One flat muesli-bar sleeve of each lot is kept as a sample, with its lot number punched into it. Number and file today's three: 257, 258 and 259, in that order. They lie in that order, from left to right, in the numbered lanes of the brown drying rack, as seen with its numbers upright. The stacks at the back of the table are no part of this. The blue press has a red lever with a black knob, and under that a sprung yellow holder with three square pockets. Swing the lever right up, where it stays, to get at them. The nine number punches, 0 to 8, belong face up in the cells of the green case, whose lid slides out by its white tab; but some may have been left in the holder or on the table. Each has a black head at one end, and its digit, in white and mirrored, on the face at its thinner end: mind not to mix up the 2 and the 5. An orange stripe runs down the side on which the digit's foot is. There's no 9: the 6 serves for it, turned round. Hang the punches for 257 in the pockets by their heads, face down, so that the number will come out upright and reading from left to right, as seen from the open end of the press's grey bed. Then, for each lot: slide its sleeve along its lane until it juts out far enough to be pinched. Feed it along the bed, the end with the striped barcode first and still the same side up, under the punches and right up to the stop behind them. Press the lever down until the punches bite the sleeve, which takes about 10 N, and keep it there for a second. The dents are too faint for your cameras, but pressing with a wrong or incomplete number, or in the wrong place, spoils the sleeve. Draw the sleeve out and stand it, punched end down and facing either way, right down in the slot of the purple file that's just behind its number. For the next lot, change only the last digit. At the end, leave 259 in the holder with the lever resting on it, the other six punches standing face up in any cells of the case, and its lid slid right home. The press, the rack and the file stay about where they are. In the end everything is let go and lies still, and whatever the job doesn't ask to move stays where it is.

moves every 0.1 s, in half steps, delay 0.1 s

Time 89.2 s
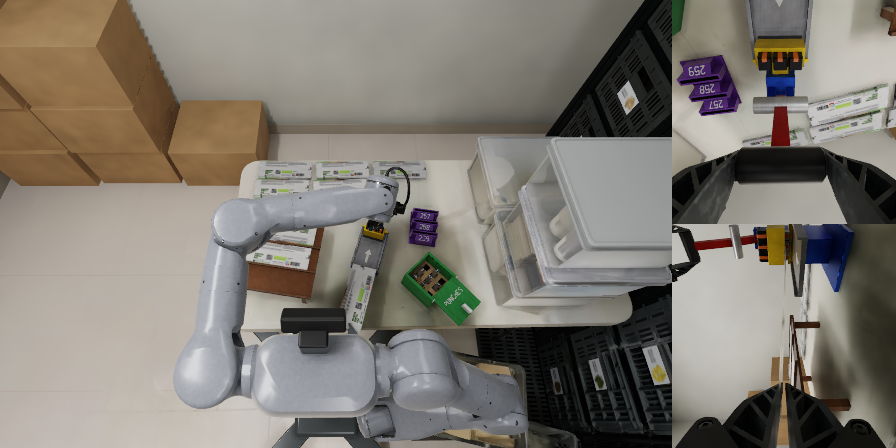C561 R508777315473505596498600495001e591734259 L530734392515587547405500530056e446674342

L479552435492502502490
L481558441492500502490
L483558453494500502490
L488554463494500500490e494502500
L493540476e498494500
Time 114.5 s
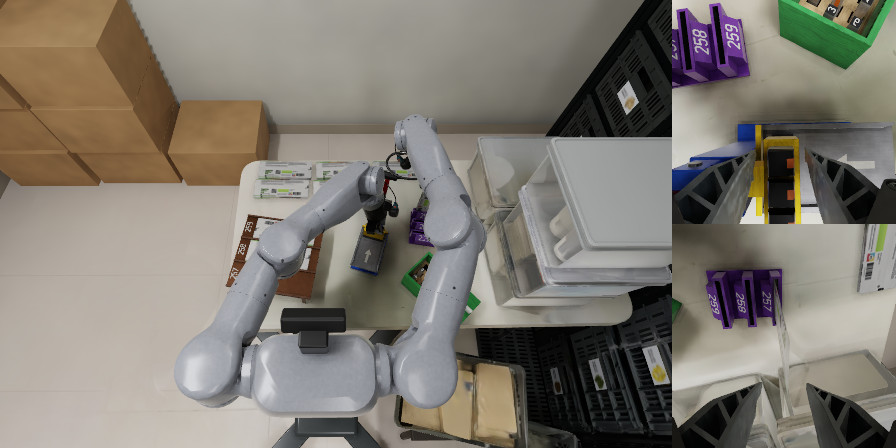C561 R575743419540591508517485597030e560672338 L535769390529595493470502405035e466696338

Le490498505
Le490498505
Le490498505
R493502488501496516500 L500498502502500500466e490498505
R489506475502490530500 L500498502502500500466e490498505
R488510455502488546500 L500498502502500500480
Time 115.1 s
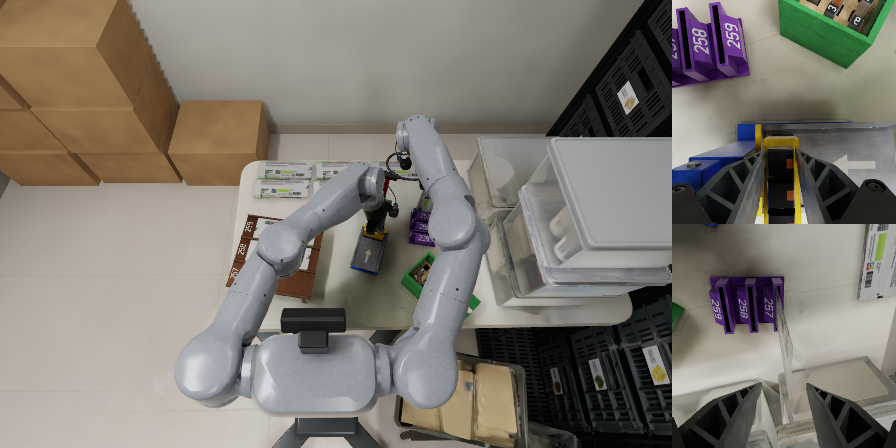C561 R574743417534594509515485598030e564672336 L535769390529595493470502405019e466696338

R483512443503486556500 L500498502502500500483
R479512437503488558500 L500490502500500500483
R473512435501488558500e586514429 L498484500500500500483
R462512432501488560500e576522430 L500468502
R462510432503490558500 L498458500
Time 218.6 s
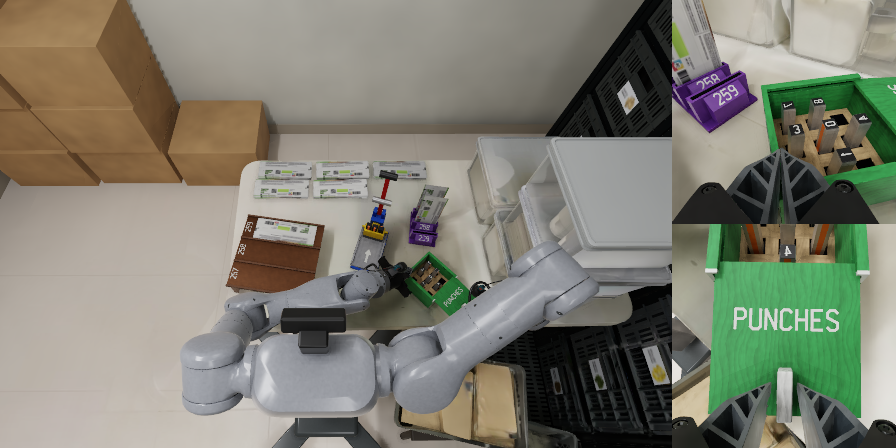C561 R600785329477594526574500567014e590651304 L560783360570554546554501416000e438747313

L490520499
R496494504496500494500 L490520499
R493488510489500489500 L490520499
R483486521491498490500 L490520499
R475490527496498494500 L490520499
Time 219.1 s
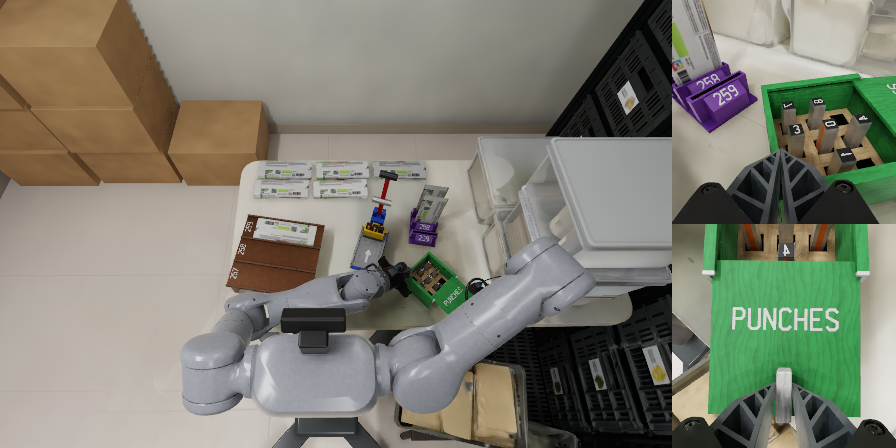C561 R599784330481596522574500567010e587650305 L560783360570554546554501416000e438747313

R474494529 L490520499
R472496532 L490520499
R472498532 L490520499
R472498532 L490520499
R472498530 L490520499
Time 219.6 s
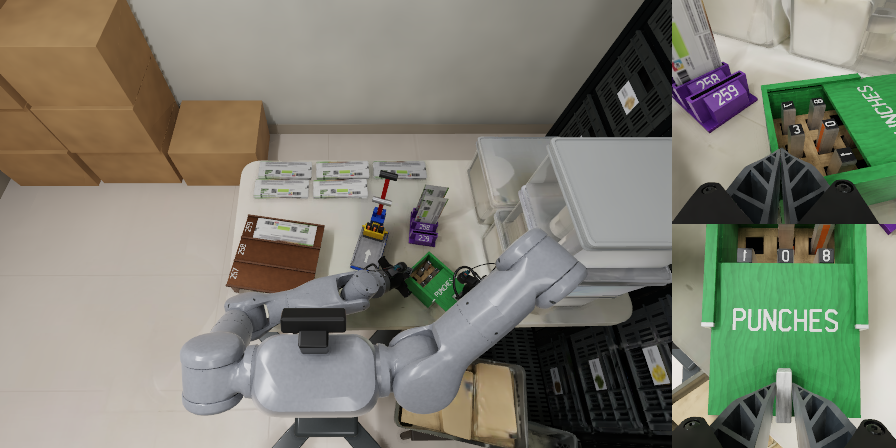C561 R592783337482596520574499567010e584648308 L560783360570554546554501416000e438747313

R470498532 L490520499
R470498532 L490520499
R472498532 L490520499
R474500529498500500500 L490520499
R475500527 L490520499
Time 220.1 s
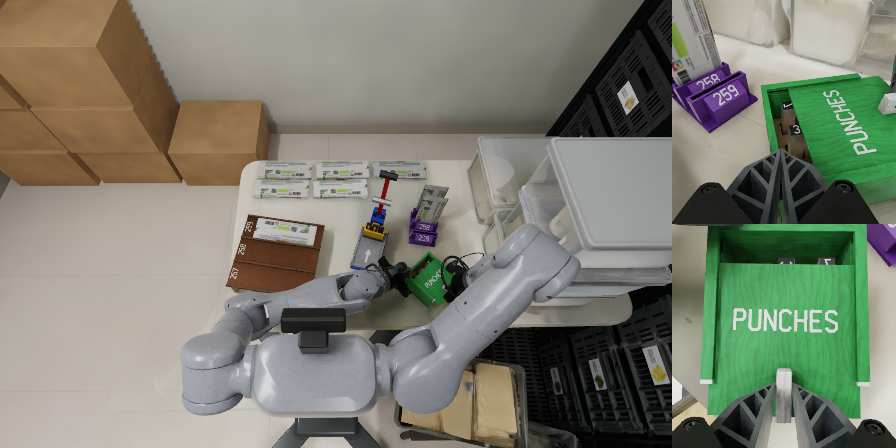C561 R585783345482596520574500567010e582647310 L560783360570554546554501416000e438747313

R479498523 L490520499
R485498517 L490520499
R493500510 L490520499
R496500504 L490520499
R496498504 L490520499
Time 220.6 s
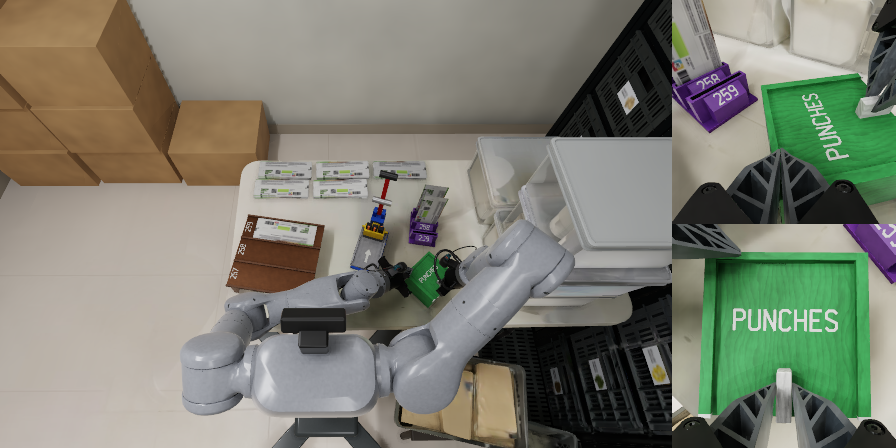C561 R582783349483597519574500567010e580648312 L560783360570554546554501416000e438747313

R496498504 L490520499
R496498504 L490520499
R496498504 L490520499
R496498504 L490520499
R496498504 L490520499
R496498504502498500515 L490500499496500504536
R496498504502498500515 L490478499496500504536
R506476494500500500510 L461458512506502508526
R511452487 L437442519514508507507
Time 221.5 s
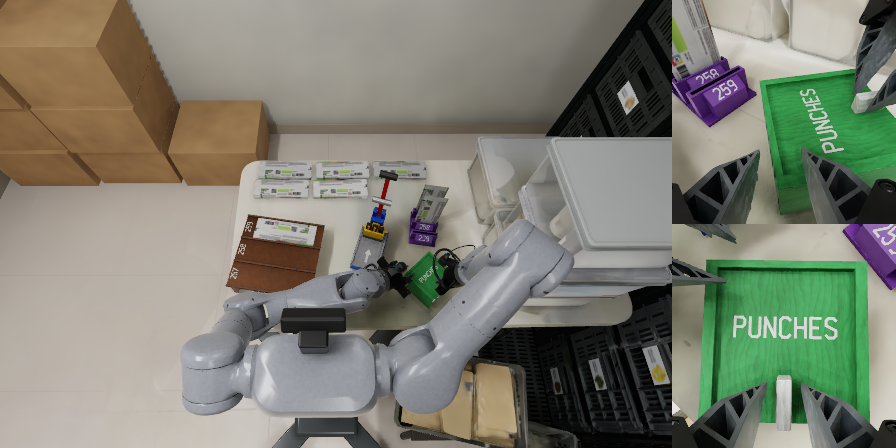C561 R581782349482596520574500567024e580647312 L558781359569557545554501416032e436746313

R472452505506500502500 L403460527521514513500
R429462526510498505500 L384476532527516517500
R402478535512496507500 L372486533529516518500
R398488539512498507500e504498494 L373486531527516519500
R392494540511496509500e510510501 L371484531527516519500e389438486
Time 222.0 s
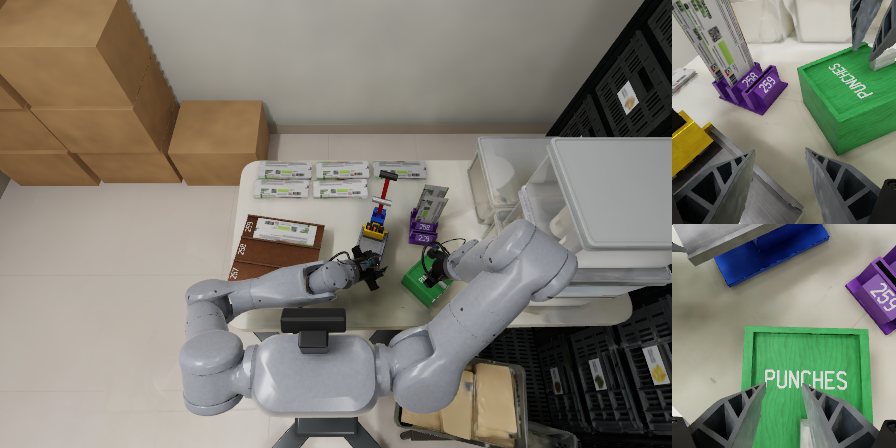C561 R567773355478594527573497568024e576641309 L533774364568556546540524412036e413736317

R392496544511496511500 L371482531529514518500e394438472
R394500544509494510500 L373482531527512517500
R396504542506494508500 L373482529527512517500
R396504542506494508500 L371480531529510518500
R398504543507494510500e494534538 L371482529529510518500
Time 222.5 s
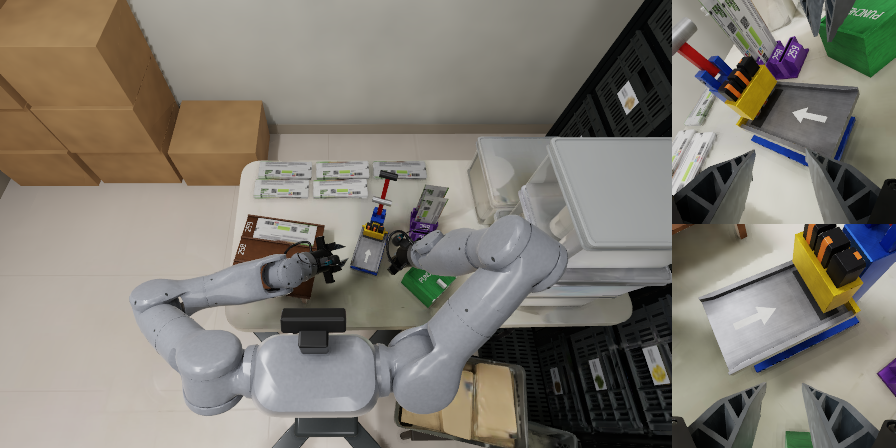C561 R540772367469588535571497570024e575645314 L503769371567554551523550417036e388719310

R398506543507492510500e494538540 L373482529529508516500e434446425
R398506545509494510500 L371484529529506516500e444452421
R398506543507494510500 L371486525529506514500
R394504542507492512500 L369486525529506516500
R394504542509492514500 L367492527531502516500
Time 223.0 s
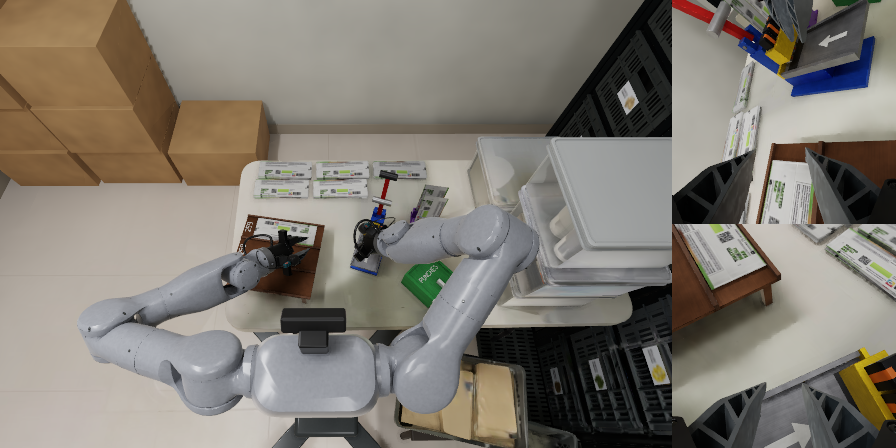C561 R513771380459582540568498574024e571653325 L473765377565548559507573433036e374705294

R394506540511494513500e474550541 L367492527531500514500
R396506536511494515500e474554539 L367500523529500512500
R394506532509494518500 L367502523531500512500
R429524522507496510500 L367514521531498510500
R460542510502498504500 L369522519530496508500
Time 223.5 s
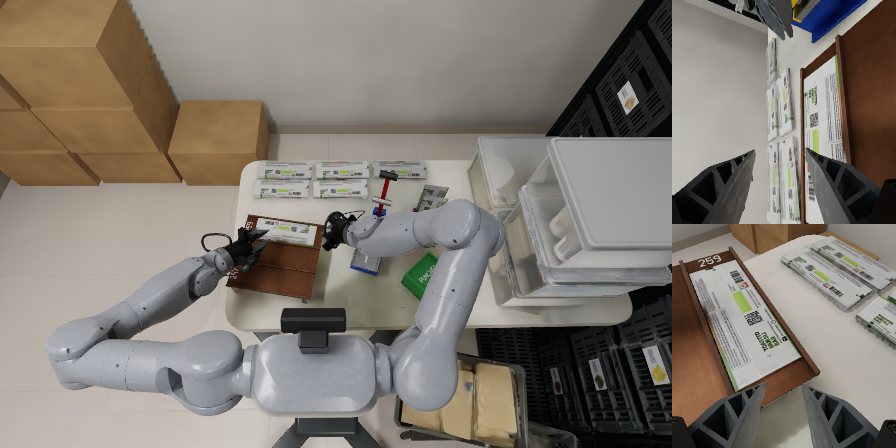C561 R486771390446571545564500577024e563664334 L441762383563535570497591458036e369696281

R488542501 L371534517530494506500
R498532498 L375538515530492504500
R504516498 L380554512530490502500
R504508498 L386564510530490498500e519578523
R504504500e508506500 L414574511522492497500e527592525
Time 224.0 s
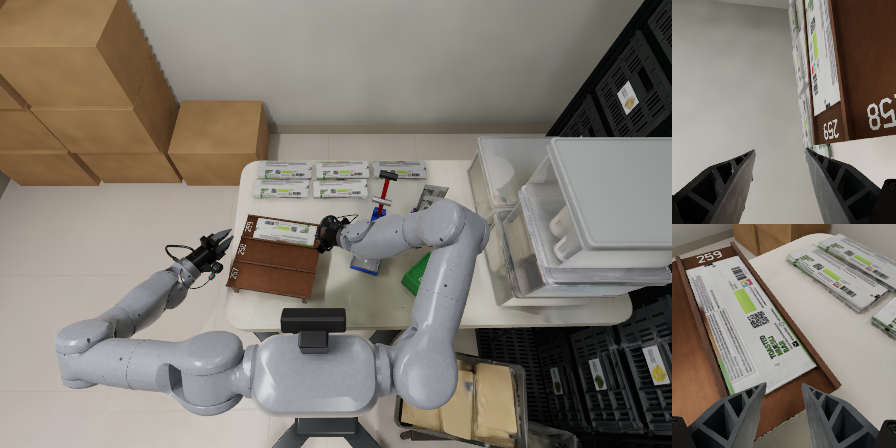C561 R483777391445570545564500577024e559670338 L408770388558510581496599491036e371703284

R504504500e508506500 L433576514516492497500
R506506500 L473560515508496500500
R508506500 L495544518
R506504500 L505520510
R506504502 L502506504
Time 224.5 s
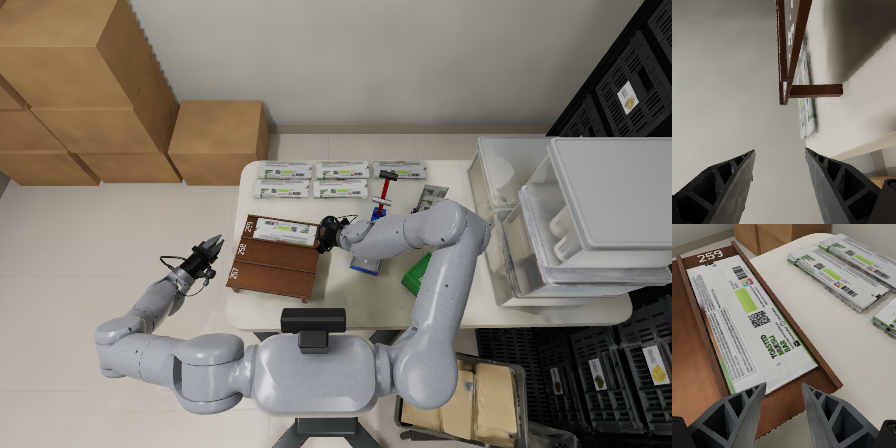C561 R482777391445570545564500577024e560670338 L401783391555503584498600497036e377718289

R506504500
R506504500
R506504500
R506504500
R506504500
R504504500
R504502500
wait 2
R502514500500500500476 L502500508
R502528500500500500476 L507500516
R500530498500498500489 L513500519500502500500
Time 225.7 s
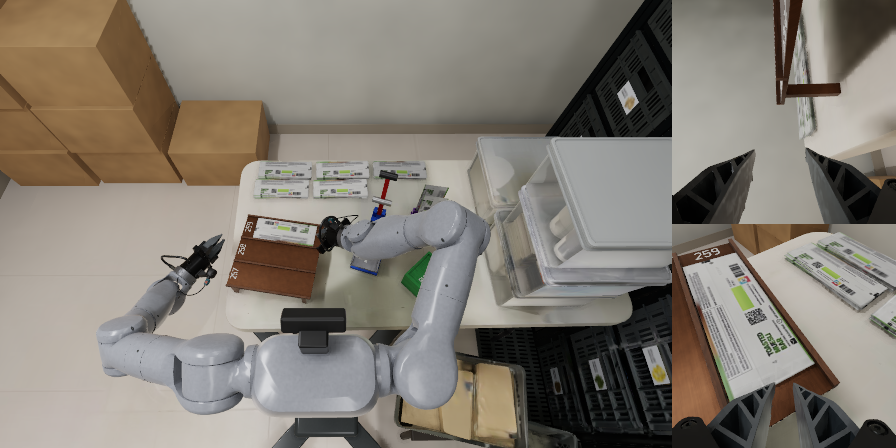C561 R483779391445570546564500577006e560671338 L401783392555504584498600497036e378719290

R500524498 L513498519
R500516498 L511498521500502500500
R498514498 L511498521
R498510498 L511498521502502500500
R498508500 L513498521
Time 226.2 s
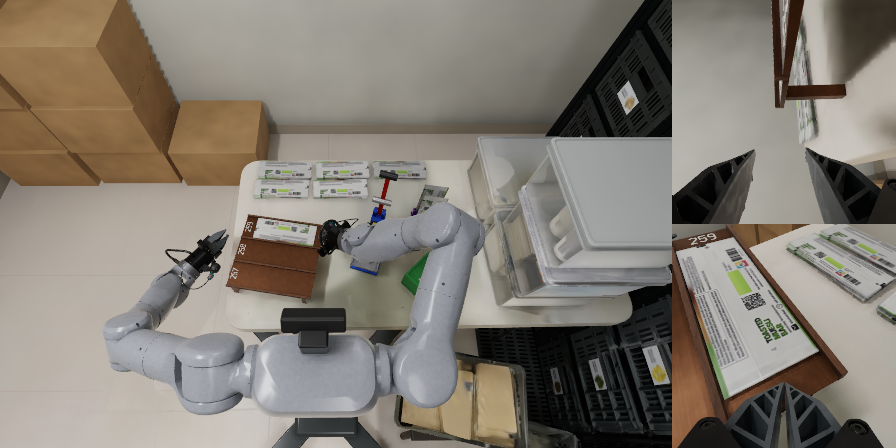C561 R483783391445570545563500577000e559675339 L404784397556504583497600497036e379721293

R500504500 L509498514
L504498506
hold
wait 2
R486502501
R472502503
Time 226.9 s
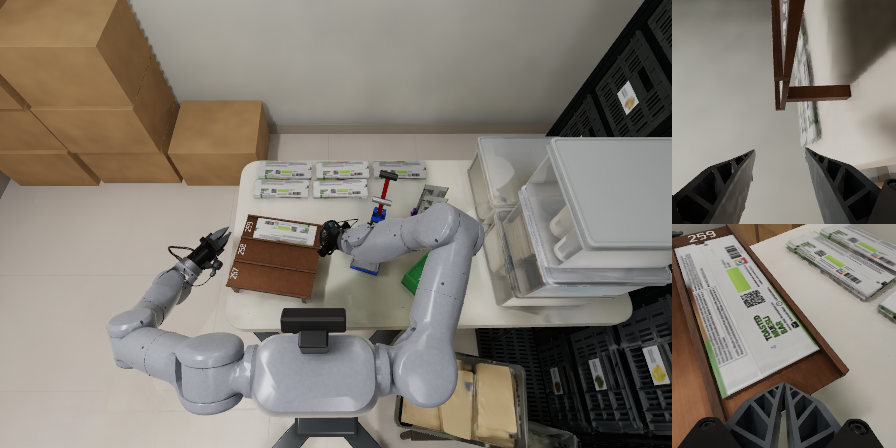C561 R483784391445570545563500577000e558676339 L405784399557504582497600498036e381722294

R454502506
R446502507
R440502505
R438502505
R438502505
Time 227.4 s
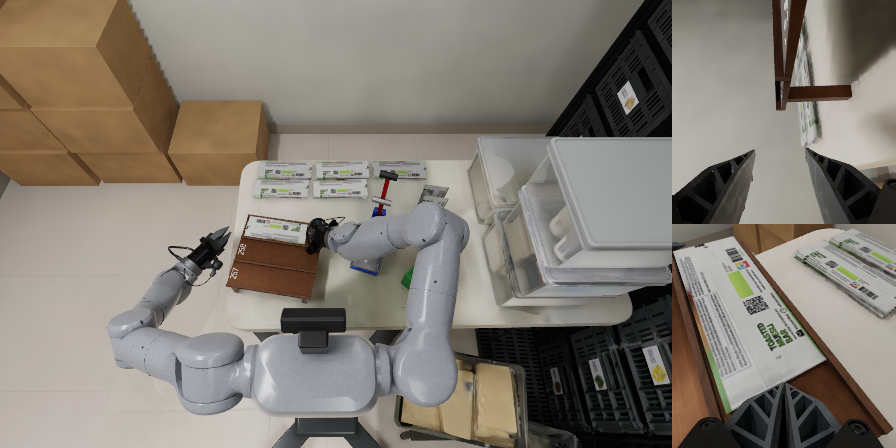C561 R472784393445570546564500577000e551678341 L405783399557504582497600498036e381722294

R438502505
R438502505
R438502505e468526506
R448502505e474524503
R458502502
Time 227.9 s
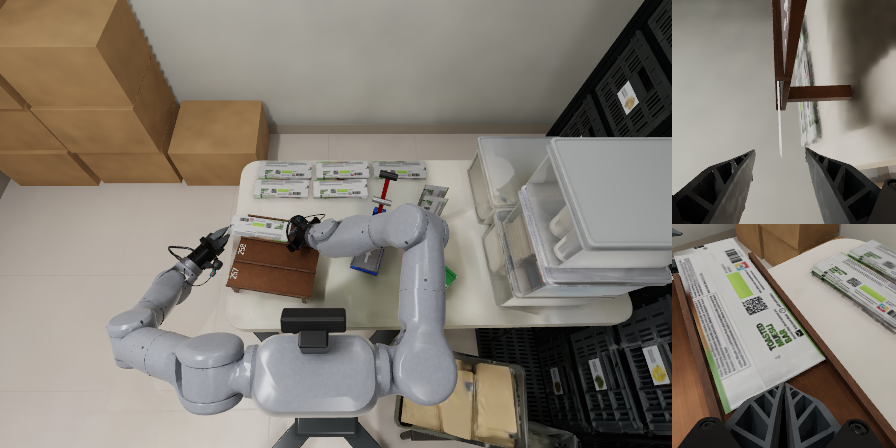C561 R458784395445570545563500577000e542682343 L405783399557504582497600498036e381722294

R476502501
R490502499
hold
hold
hold
R518484493498502500536 L500500500500502500465
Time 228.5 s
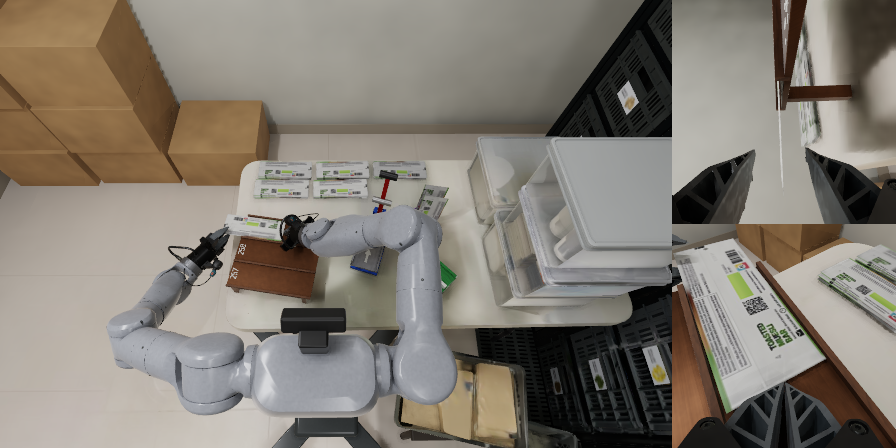C561 R454784396445570545563500577000e541683343 L405783399557504582497600498036e381722294

R537466488498502502536 L500500500500502500465
R559446473491508519526 L500500498500500500479
R572440454482514535507 L500502498
R579444442476518541500
R581446442476520543500 L500504498
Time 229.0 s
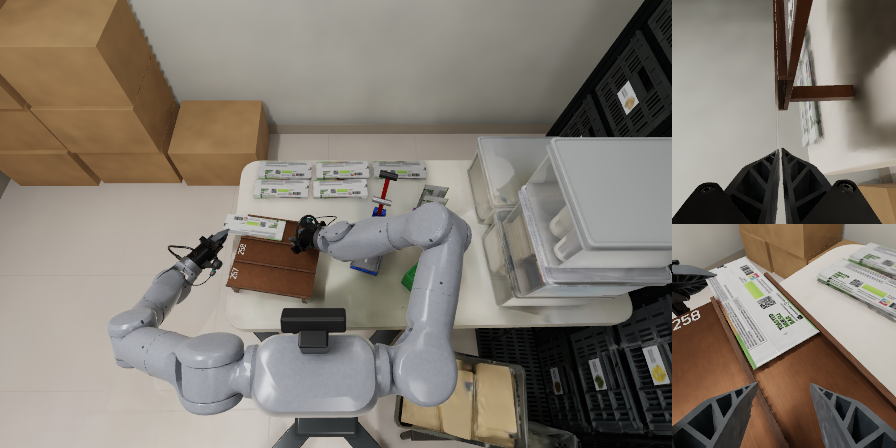C561 R464775387436565541566518573036e557678339 L405783399557503582498600498001e380722294

R581448440474520545500e637514435 L502478496
R581450440474520545500e632522421 L504454496
R581448442474522545500 L534434490508514504500
R579450440474522543500 L567430484516526505500
R579448440474520543500 L585432483520532505500
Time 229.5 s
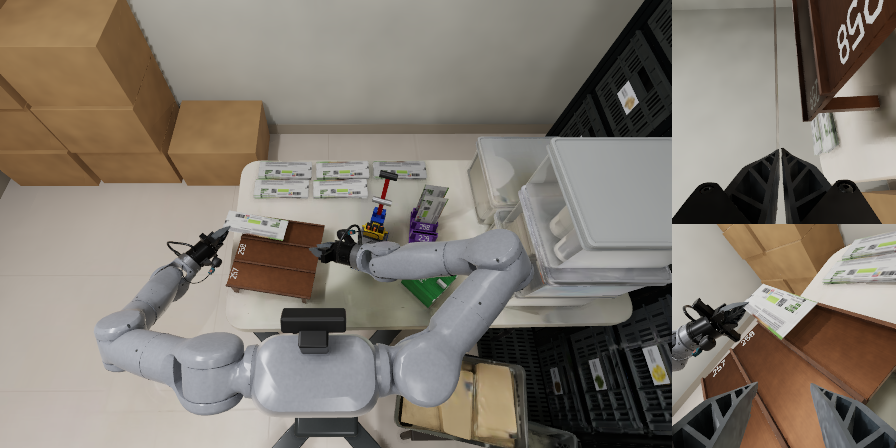C561 R484761368419543539559562552036e589682319 L412772397564501577496600503001e377716292

R579446440474520545500 L589434481522532507500
R571454450478520539500 L591436481522532505500
R562460459482518533500 L591436481522534505500
R545470472487514525500 L591436481522534507500
R533478482491510517500 L593434481522534505500e507504512
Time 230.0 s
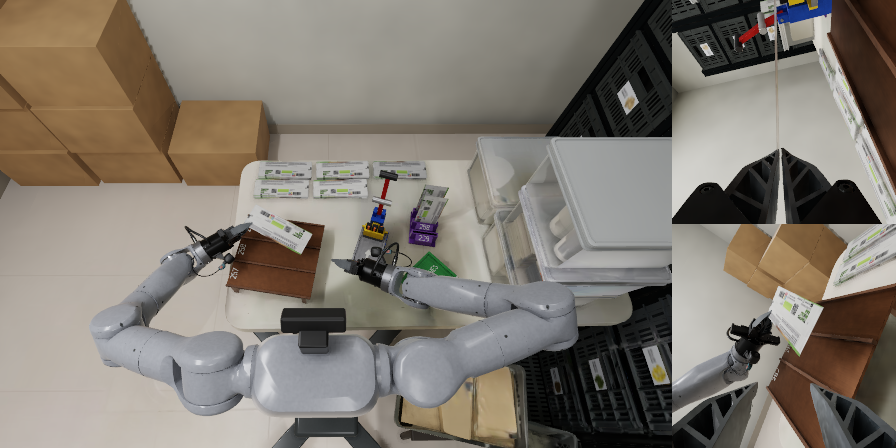C561 R498751355413525543541585533036e604686297 L433758393583493556494597522001e377714295

R516488491496506508500 L593434481522534505500e509508516
R508492500 L591434481522532505500
R500496500 L581442484518528505500
L571446486516526503500
L552464489512518501500
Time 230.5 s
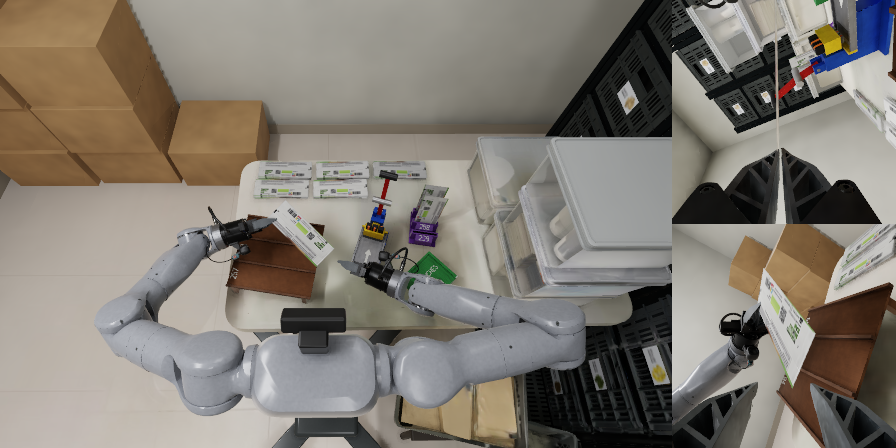C561 R501750353414522546538588529036e607688289 L455743388595490529497592540001e379714299

L536472494510512501500
L518488495504506502500
L506494498
hold
hold
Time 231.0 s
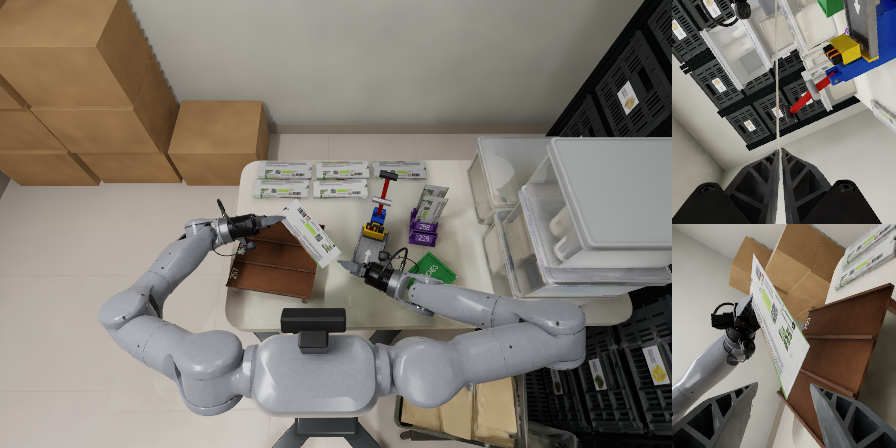C561 R501749353414522546538588529036e605689294 L461739387597490521499589545001e380714302

hold
R485504511507488518500
R469508520514478535500
R459532520514472537500
R455540518512472537500
R463532512507482524500
R470520506503490512500 L504500498
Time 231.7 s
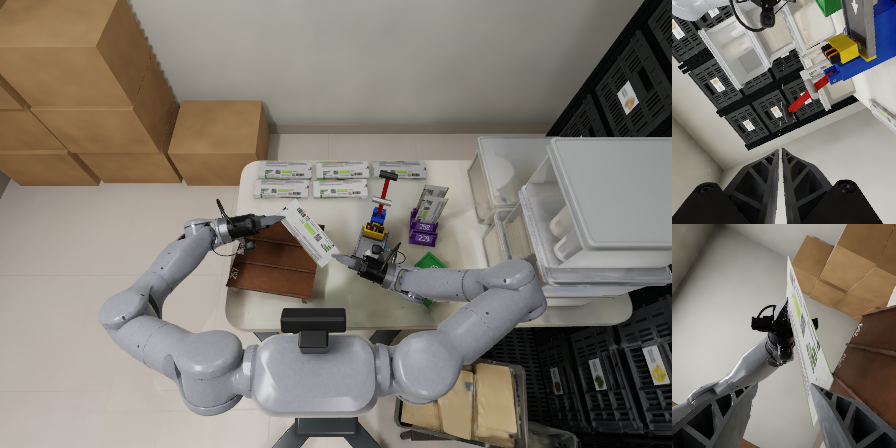C561 R494751359405489531504590544036e595695314 L461739387597490522499589545002e380713302

R484504503502496506500 L504498498
R494502502 L504498498
L504498498
L504498498
L504498498
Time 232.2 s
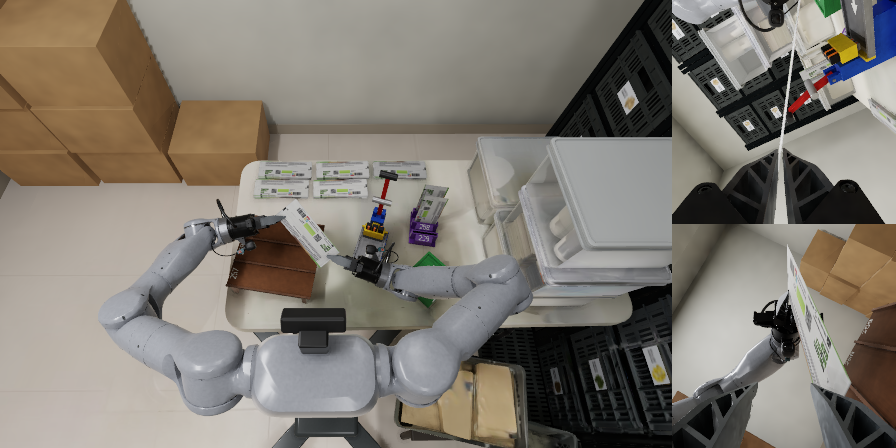C561 R491752359405485528499589545036e591699318 L461739387597490522499589545003e380713302

L504498498
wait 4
R510500499
R520502497
R528506497
R532508496 L496502502
R530508496 L496502502
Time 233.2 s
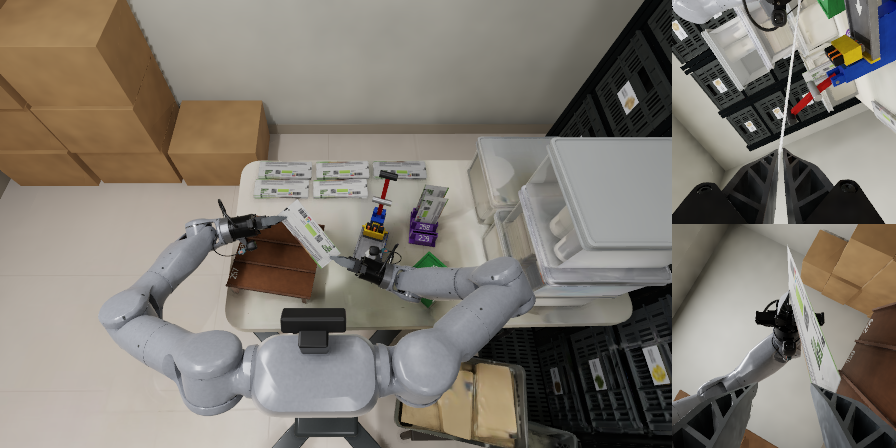C561 R494752358405485527498589545036e592699317 L462739386597490521500589545003e380714302

R526506497 L496502502
R516506499 L496502502
R508504502 L496502502
R504502502
R504502500
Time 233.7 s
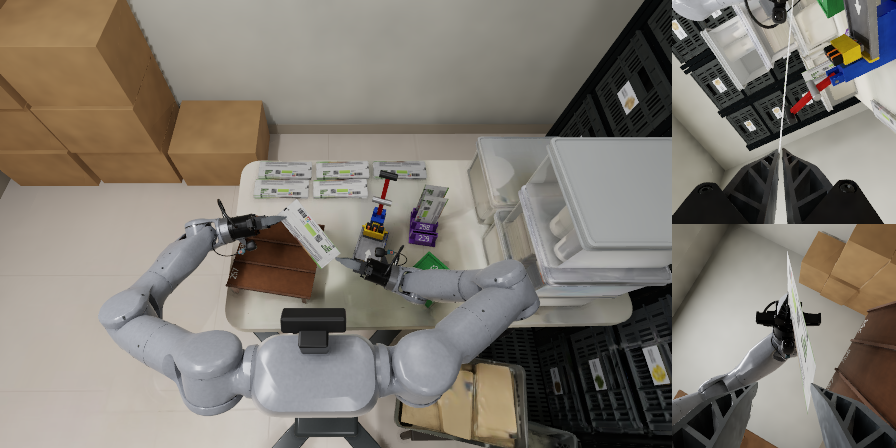C561 R498753357405485527499589545036e594699315 L461739387597490521500589545002e380714302

R504502500
hold
hold
hold
hold
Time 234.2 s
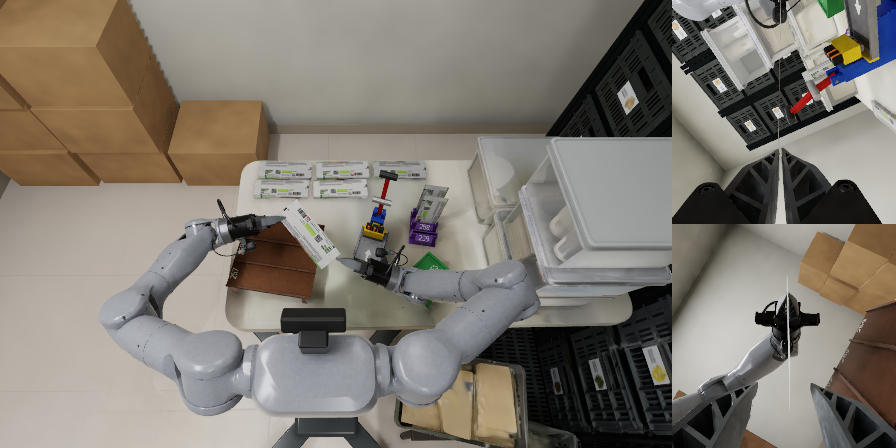C561 R498753357405485528499589545036e594699315 L461739386597490521500589545002e380714302

R490502503502500500500
R478506507504500500500
R468502510
R466498508
R472496505
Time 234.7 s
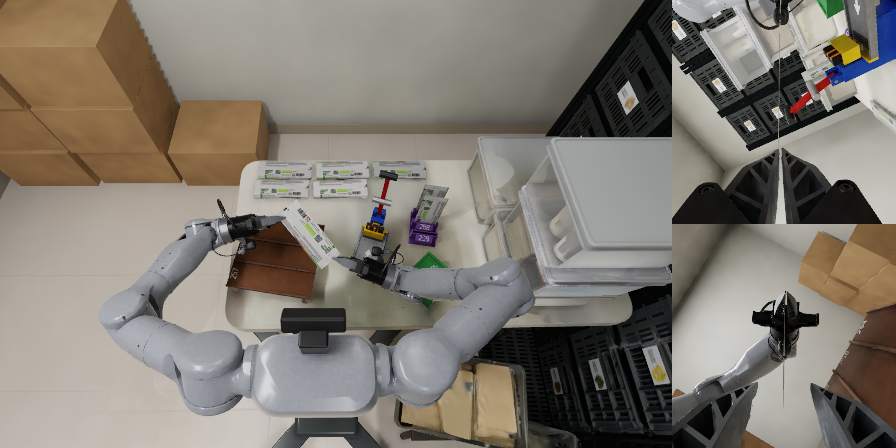C561 R495754359405485528500589546036e592700317 L461739387597490521500589545002e380714302

R478496503
R486496503
R492496500
R496498500
hold
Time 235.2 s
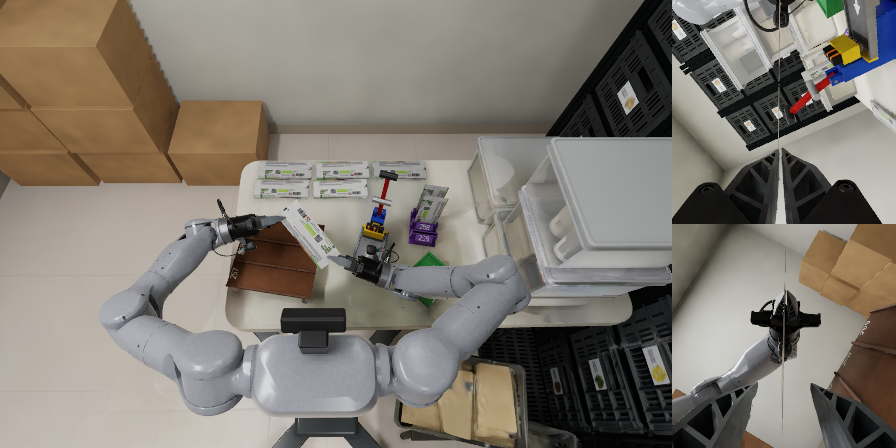C561 R491753359405485527500589546036e590700318 L461739387597490521499589545002e380714302

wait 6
R500498498500500500464
R500498498500500500464
R500498498500500500478
hold
hold
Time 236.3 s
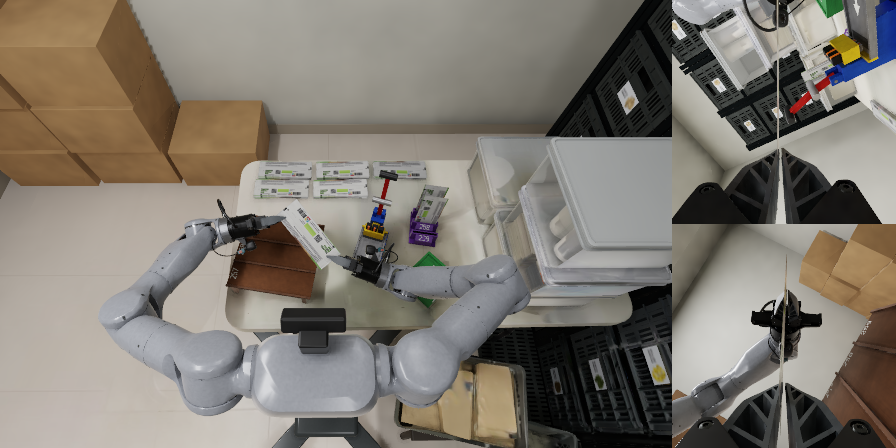C561 R491753359405485528499589546001e590700318 L461739387597490521499589545001e380714302

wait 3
L500500500500500500540
L500500500500500500540
L500500500500500500540
L500500500500500500540
L500500500500500500531
L500500500500500500516
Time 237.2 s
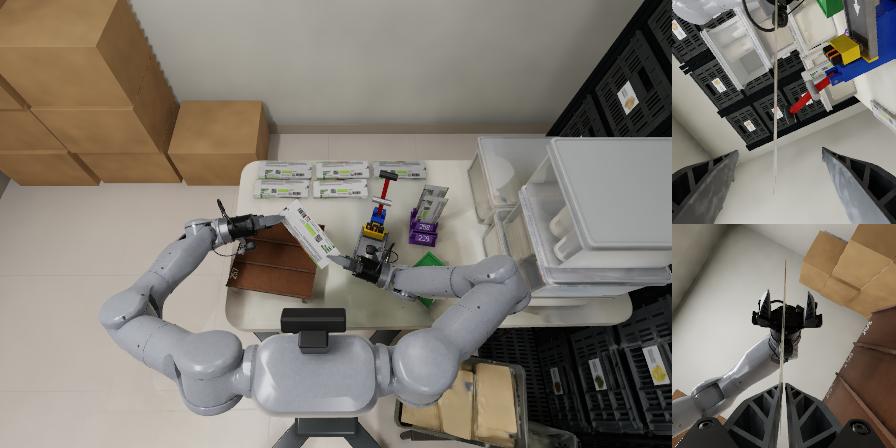C561 R491753359405485528499588547001e591700318 L461739387597490521499589545065e380714302

hold
hold
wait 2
L476502493
L449506489
R507514478504512506500 L488496505503498522500
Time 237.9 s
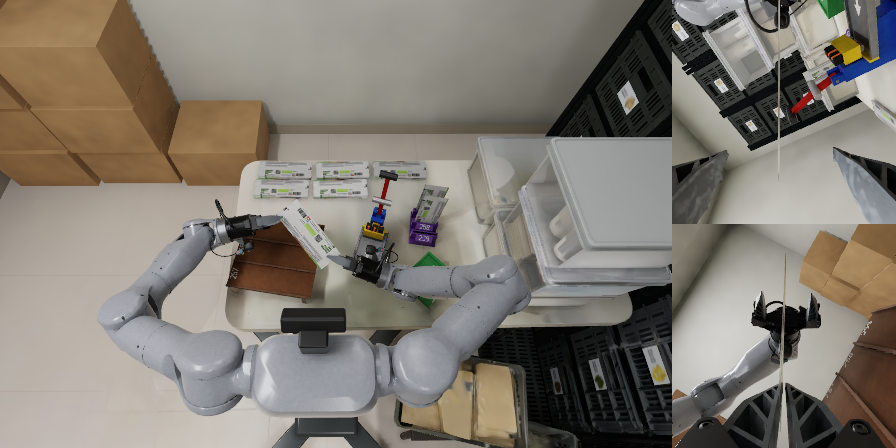C561 R491753359405485527499589547001e591703317 L456739385597489521500589545075e380712303

R514526457509524512500 L541482522506498544500
R524542427501538516500 L588452531509502548500
R529548412497548520500 L604450539509502550500
R533550404483548521500 L620452538509506550500
R533546410473546519500 L620454542509508550500
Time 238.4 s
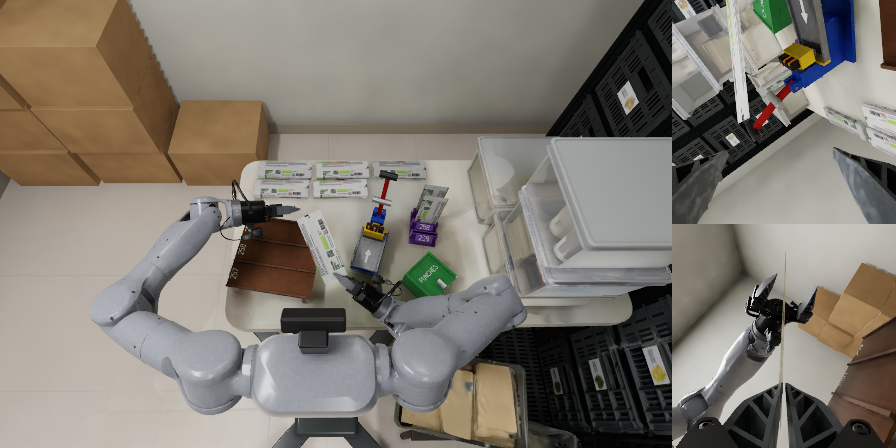C561 R497759346420472553503586551001e592714310 L472737393593529524463580546075e381706307

R532536420467544516500e513570401 L622456540509506550500
R530534426463542514500e512558393 L624458539511504550500
R530532432461544514500 L626460533513500549500
R524532433459540514500 L626460531513498549500
R513532435457536514500 L625460523515492549500
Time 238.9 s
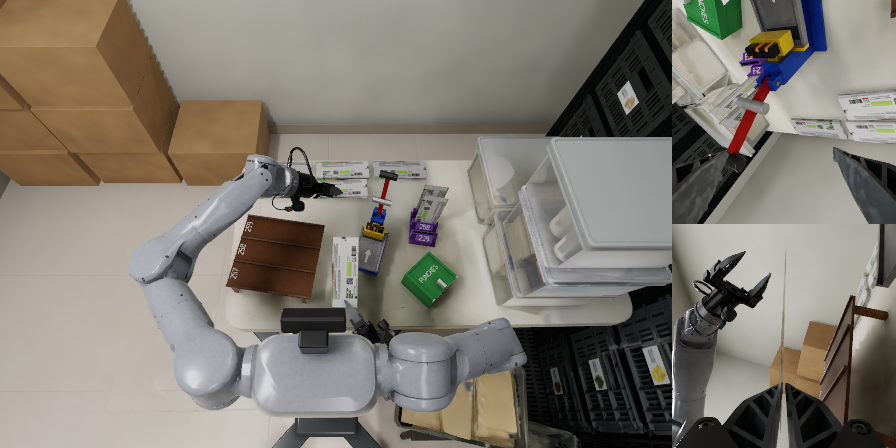C561 R504767328451482585505597523001e593729287 L500730405569567527430552550075e402697330

R517538437455538514500e489520332 L627458519517486549500
R515544447462532510500 L625456507519480547500
R510546457472522507500 L622452500522472545500
R503532480486510505500 L604472500520476537500
R500520494e488504471 L588492505515482527500
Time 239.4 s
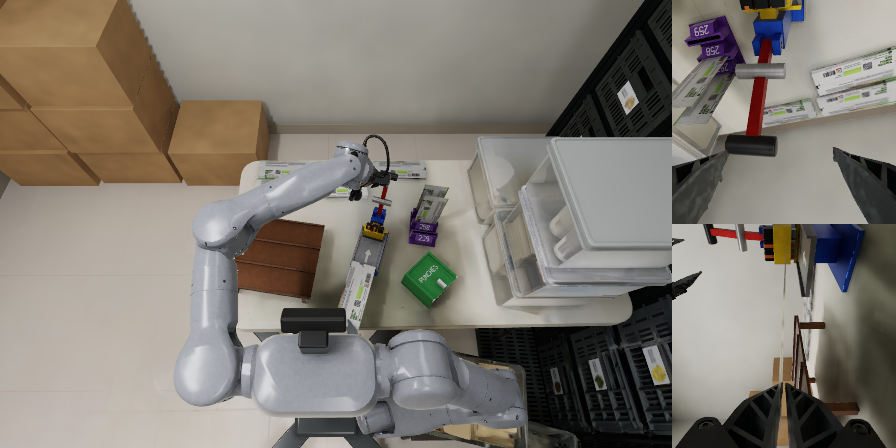C561 R507775317473504596498600495001e591734261 L528720409529583548408511537075e438679342

R500510500e493500474 L547516516507488514500
R504508498 L525524515
L501518514
L500510502
hold
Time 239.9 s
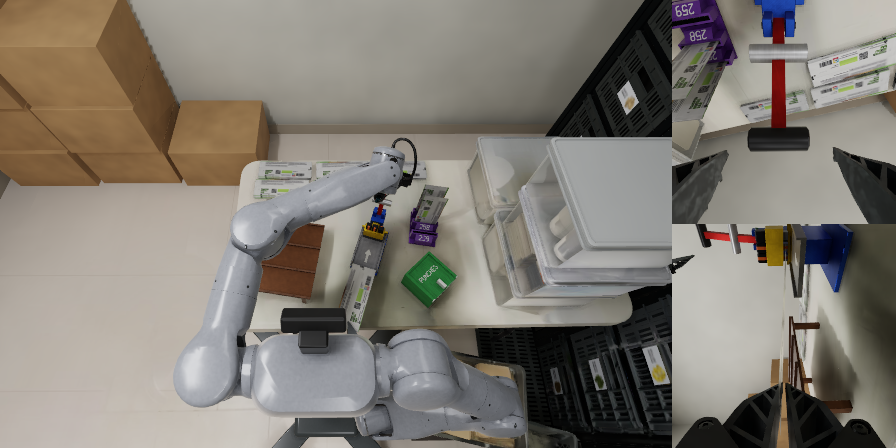C561 R507777316474505596498600494001e590734258 L536723412518582554405501530075e457678340

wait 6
L507516512
L511532523
L507540526498500502500
L507536524
L505528520
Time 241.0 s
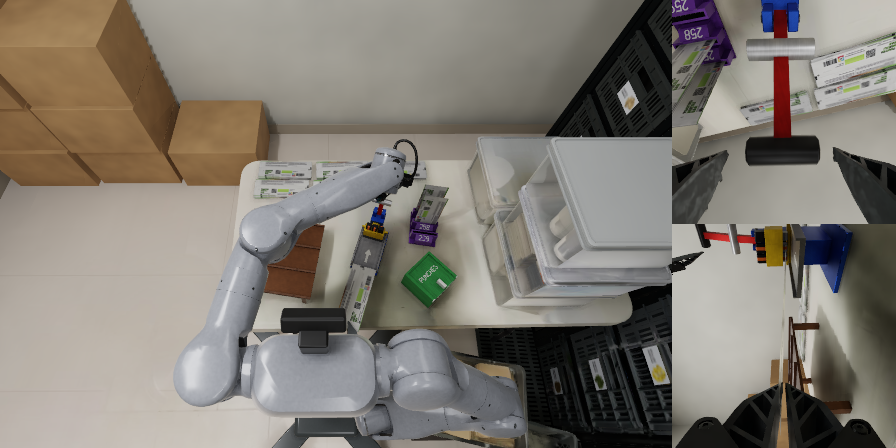C561 R507777317474505596498600494001e590734258 L538729416518582554405501532075e461680340

L503524516
L501512510
L498504504
L500500500
hold
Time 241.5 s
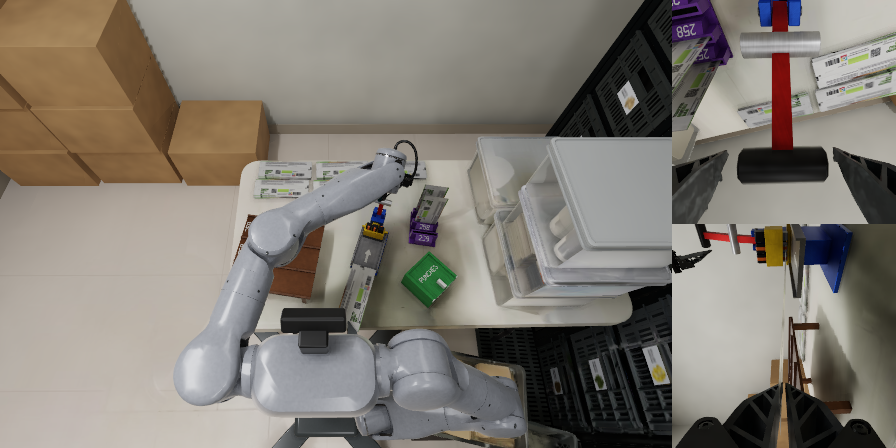C561 R507777317474505596498600494001e590734258 L539733419518583553405501531075e464682338

hold
L498500502500498500460
L498500502500498500460
L500500500498500500460
L500500500498500500460
L500500500500500500460
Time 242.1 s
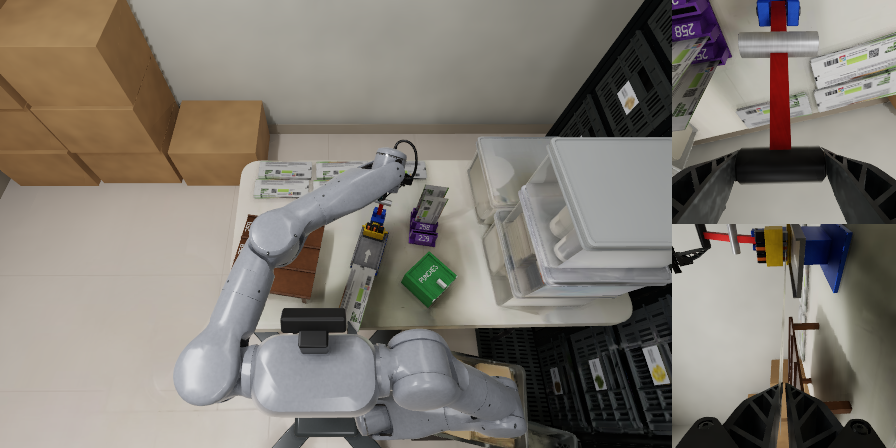C561 R507777317474505596498600494001e590734258 L539733419517583553405500531056e465682338

L502500500500500500460
hold
hold
L495494482
L490488464498500500490
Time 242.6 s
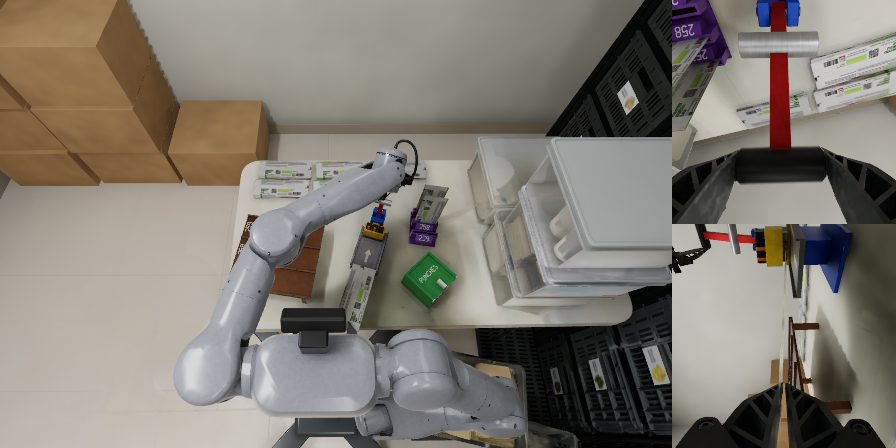C561 R507777317474505596498600494001e590734258 L539732418517583553405500531056e464682339

L483488441494502500490
L478490427492502500490
L476500421492502500490
L476506421492502500490
L476518423492502502490
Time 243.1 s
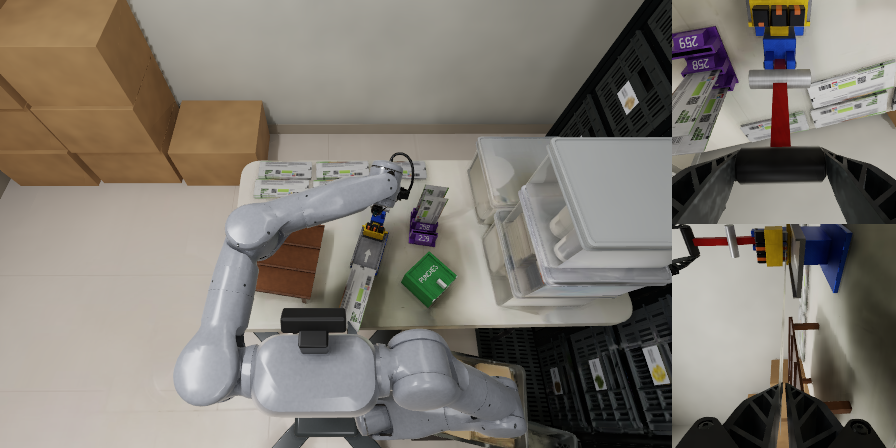C561 R507777317474505596498600494001e590734258 L534731402516585550405500530056e452680342

L476524425492500502490
L478534427494500502490e464486502
L478540431494502500490e468480500
L479550439494502502490
L481554443492502502490
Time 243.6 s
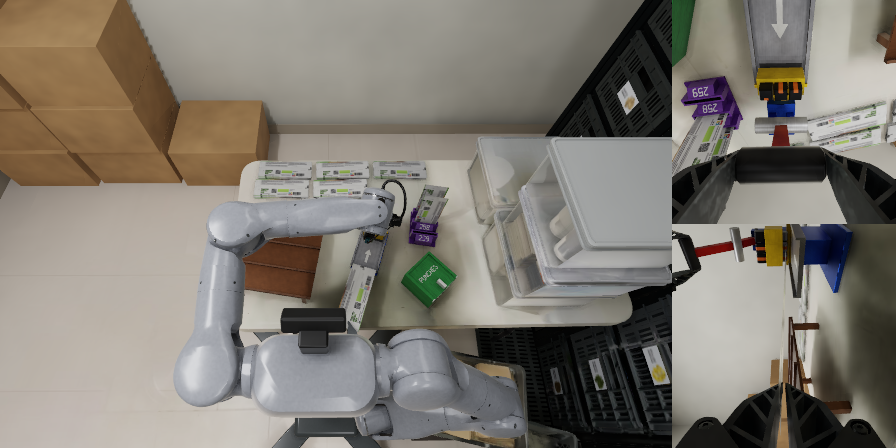C561 R507777317474505596498600494001e590734258 L528739384515588545405501530056e443679343

L483554453494502502490
L486550463494500502490e492494500
L491540474e498484498
L493526486
L498512492
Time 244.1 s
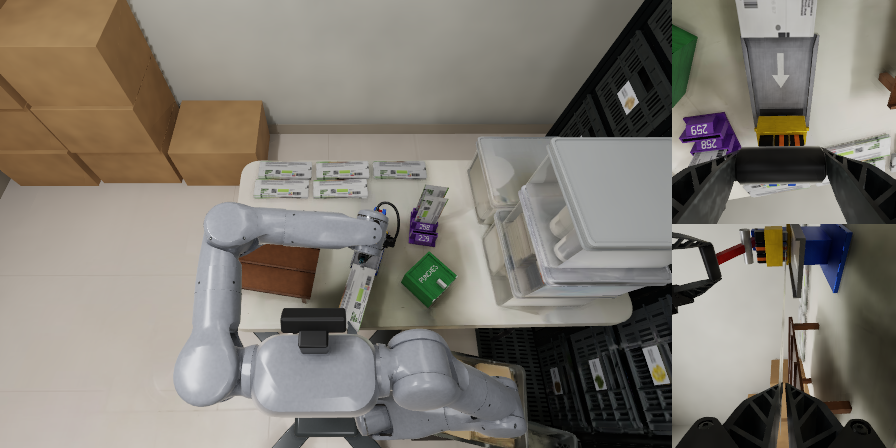C561 R507777317474505596498600494001e590734258 L525751375514590541405501531056e440680343

L498504496
hold
hold
R505508510497498488509
R511516517493498476500
R509514516497498482500
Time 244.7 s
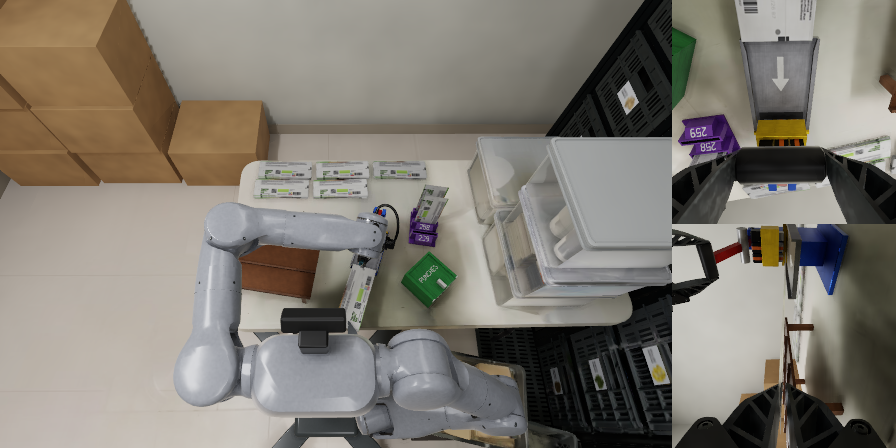C561 R507779318473509596504600492002e590734258 L525752374514590541405501530056e440680343

R512522503498502492500
R498514500
R490504505500498500500
R492500506502494504500e497496482
R496500504502492508500e499490476
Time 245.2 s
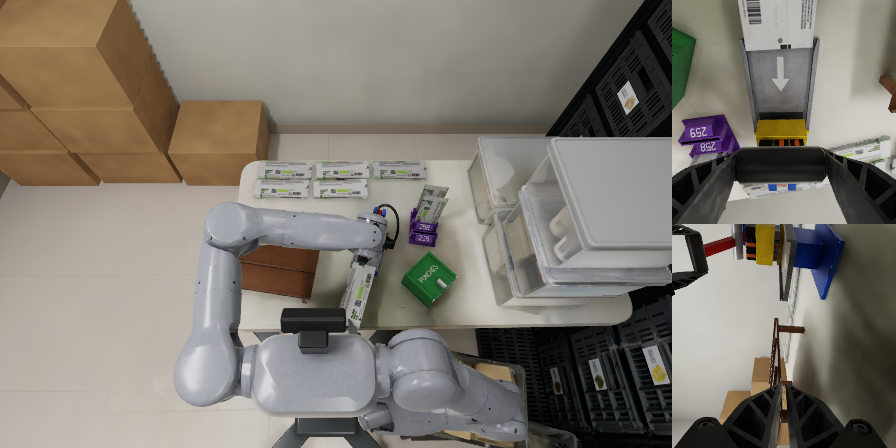C561 R507781320473511596509599491002e590733255 L525752374514590541405501530056e440680343

R506508502503500514500
R504508502505502520500
R507506516505504512500
R509502528502506502500
R517500551502506500500e494506500
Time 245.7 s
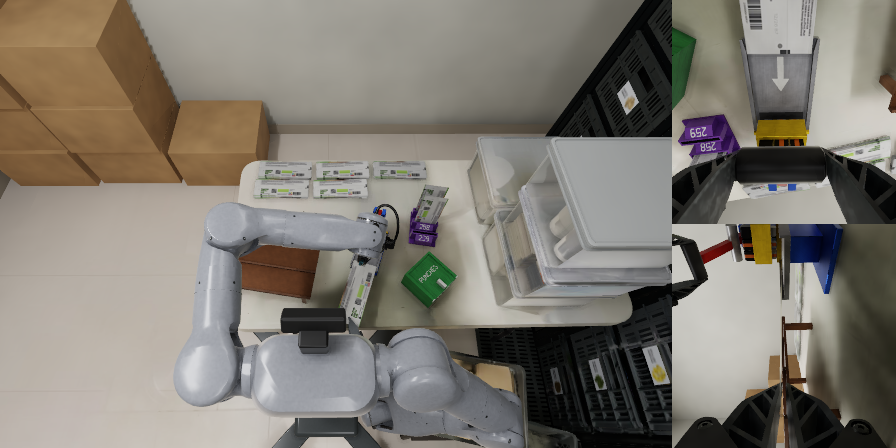C561 R508783322471505596498600494002e588734252 L525752374514590541405501530056e440680343

R522502567504506500500e494508504
R526500573506512498500
R526502573504516498500
R526500575504518498500
R526500577504518498500
